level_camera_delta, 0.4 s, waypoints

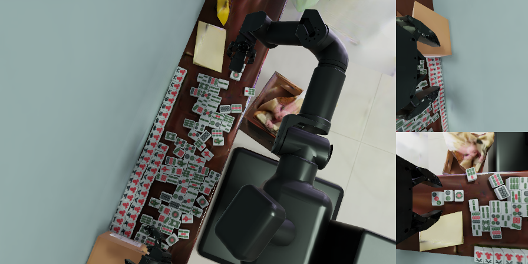R 181 1422 543, -1 100 0, -93 0 37, 45. L -225 1221 -186, -72 57 40, 49 -1 87, 82. Camera 1489, 0 99 15, 100 0 0

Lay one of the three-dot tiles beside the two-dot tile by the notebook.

R517524513500499499489
